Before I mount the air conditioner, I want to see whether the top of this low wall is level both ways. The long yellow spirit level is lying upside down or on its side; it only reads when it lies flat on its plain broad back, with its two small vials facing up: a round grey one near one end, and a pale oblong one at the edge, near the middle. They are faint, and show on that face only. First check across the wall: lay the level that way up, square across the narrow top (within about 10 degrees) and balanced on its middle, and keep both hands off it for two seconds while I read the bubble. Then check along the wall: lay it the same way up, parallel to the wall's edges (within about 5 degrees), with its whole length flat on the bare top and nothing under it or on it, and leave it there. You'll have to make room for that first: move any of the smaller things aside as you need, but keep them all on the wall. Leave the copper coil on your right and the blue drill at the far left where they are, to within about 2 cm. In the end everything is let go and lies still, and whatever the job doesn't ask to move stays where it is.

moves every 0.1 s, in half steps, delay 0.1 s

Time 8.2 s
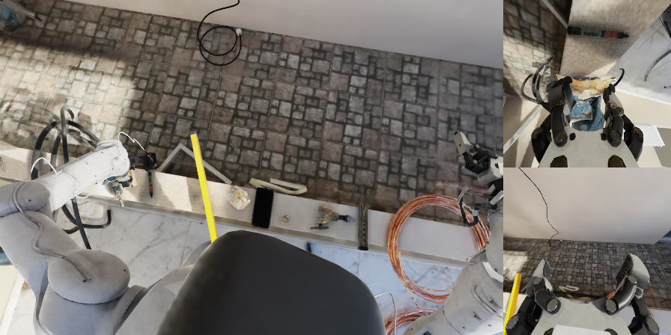C575 R617641309510524597599502489121e593682196 L377782316483598496525501403052e376659270

L497562497
L496558500
L496558500
L495548498
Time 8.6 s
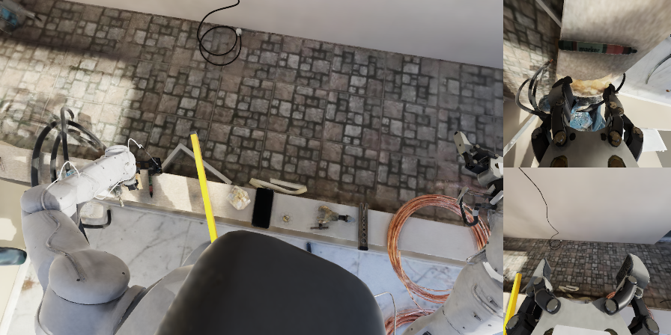C575 R617641309510524597599502489121e593682196 L377794315483599496525501403052e383668271

L495536498
L494516502498500501514
L496504501498500501514
L496498501500500500512
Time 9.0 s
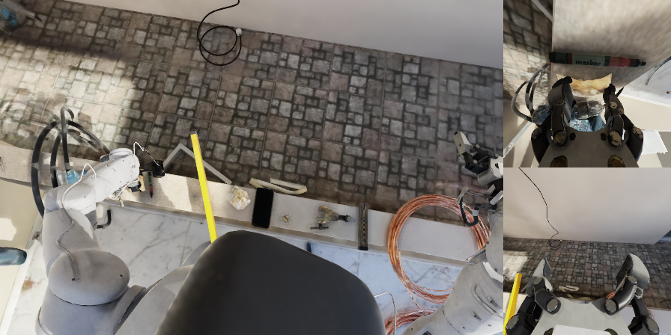C575 R617641309510524597599502489121e593682196 L377801315483599495526500403057e391674272

L497500499500500500505
hold
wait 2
L497484499
L497470499
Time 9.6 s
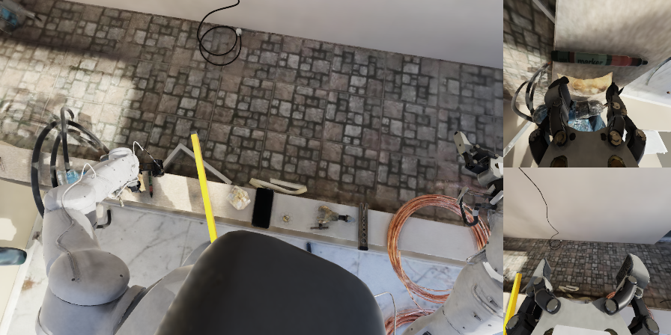C575 R617641309510524597599502489121e593682196 L377801315483598495526500403063e390674272

L499462503
L503462501
L517452500501498497526
L529440497501496497526
